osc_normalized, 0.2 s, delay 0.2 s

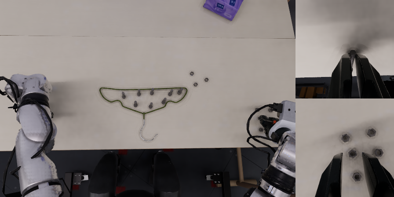R 325 -364 44, 58 -3 -82, -7 -100 -1, 25. L 208 335 12, -36 -7 -93, 11 -99 3, 7. Camera 151 24 719, 26 -1 -97, 15 -99 5

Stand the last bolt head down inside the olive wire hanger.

[0.000, 0.000, 0.000, 0.000, 0.000, 0.000, 0.39, 0.002, -0.006, 0.015, -0.008, 0.002, -0.008, 1.00]
